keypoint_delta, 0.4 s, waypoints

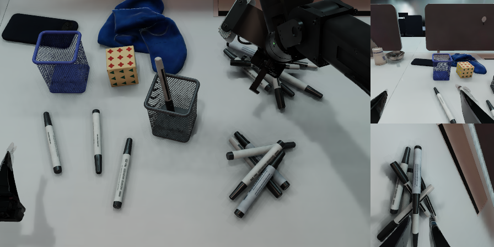R 145 588 523, 3 81 59, 55 -50 67, 24. L -303 527 275, 4 1 100, 100 -1 -4, 88. Camera 687, -2 85 53, 100 2 0

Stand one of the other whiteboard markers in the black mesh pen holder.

R511538527479510477490517486 L500500500
